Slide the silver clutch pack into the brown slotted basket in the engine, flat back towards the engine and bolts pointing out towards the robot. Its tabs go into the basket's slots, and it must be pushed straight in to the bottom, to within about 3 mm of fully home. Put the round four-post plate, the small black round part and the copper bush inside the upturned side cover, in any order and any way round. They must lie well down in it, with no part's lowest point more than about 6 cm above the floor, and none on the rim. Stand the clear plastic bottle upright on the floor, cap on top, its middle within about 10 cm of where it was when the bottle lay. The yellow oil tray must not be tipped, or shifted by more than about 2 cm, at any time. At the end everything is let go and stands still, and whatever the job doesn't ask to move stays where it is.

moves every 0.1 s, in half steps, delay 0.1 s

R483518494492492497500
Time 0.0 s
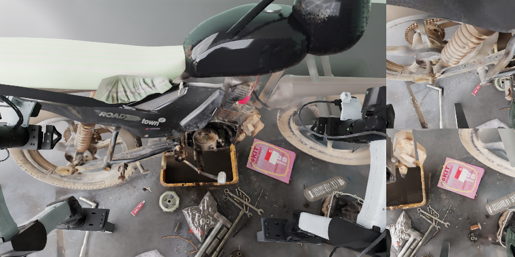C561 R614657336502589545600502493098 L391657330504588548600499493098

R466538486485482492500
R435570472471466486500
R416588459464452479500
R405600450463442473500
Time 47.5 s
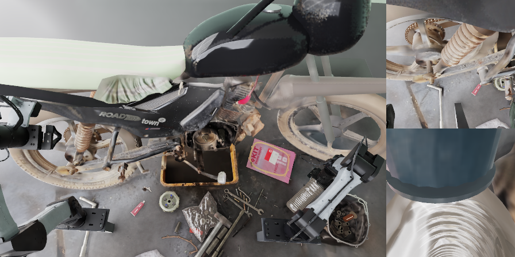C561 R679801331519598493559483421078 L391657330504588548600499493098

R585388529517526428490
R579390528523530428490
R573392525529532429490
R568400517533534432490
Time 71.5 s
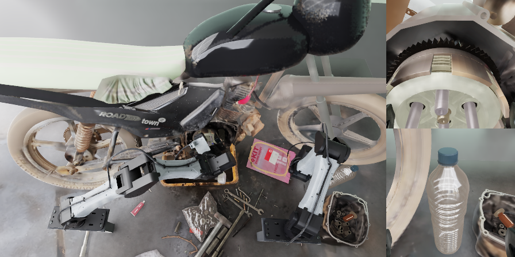C561 R675765339596529498499497400098 L521728361495539592583451526098

L524448390498518498500
L534424389501520492500
L537416396501518488500
L526446421499516492500
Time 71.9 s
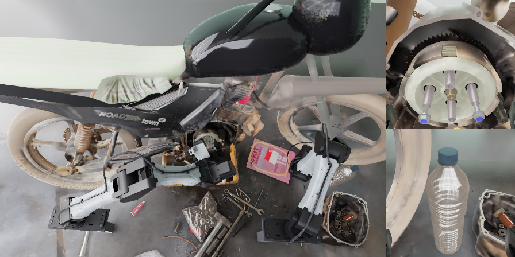C561 R675765339596529498499497400098 L521723353497538592585452522098

L518476440497512496500
L515498447494512499500
L514500449494512499500
L514502449492512501500
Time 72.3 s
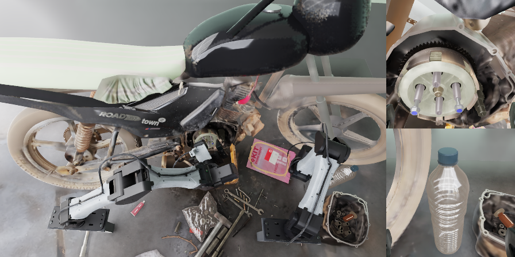C561 R675765339596529498499497400098 L522718350499536593584449521098

L516502450492512501500
L518496456494512497500
L516494470495510495500
L508494487496506498500
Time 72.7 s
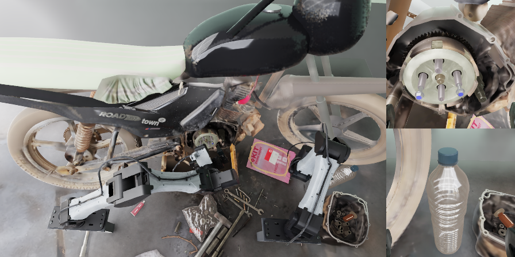C561 R675765339596529498499497400098 L523719345502537593585451518098

L504498499
L502502502
L500504502
hold
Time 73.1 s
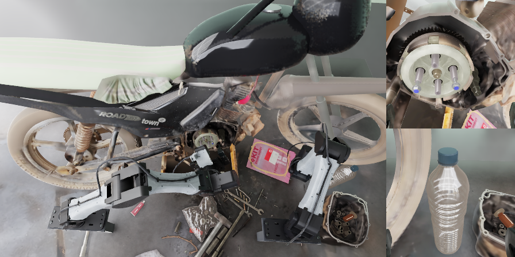C561 R675765339596529498499497400098 L524718343504539592585450517098

hold
hold
hold
hold
hold
